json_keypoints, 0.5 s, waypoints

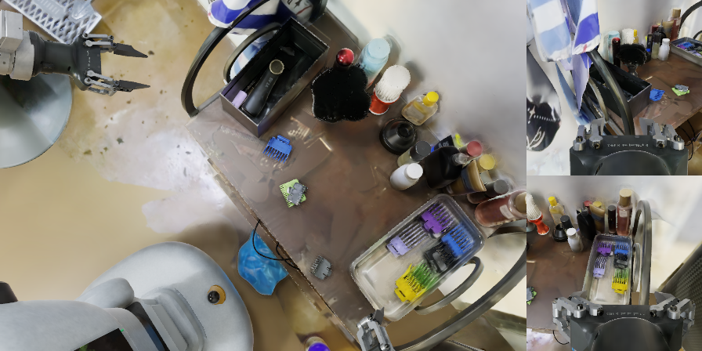R 427 -215 238, 57 9 -82, 15 -99 -1, 102. L 324 397 190, 72 -37 -59, -49 -87 -5, 55. Camera 306 -6 962, 11 15 -98, 82 -57 0
{"right": {"points": [358.8, -226.3, 336.2, 418.2, -155.2, 238.5, 435.9, -275.7, 237.5]}, "left": {"points": [237.7, 441.4, 260.3, 305.8, 364.3, 188.1, 342.5, 429.8, 191.8]}}

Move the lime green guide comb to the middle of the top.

{"left": {"points": [323.0, 272.7, 200.7, 362.8, 192.8, 112.2, 415.2, 245.3, 119.7]}}
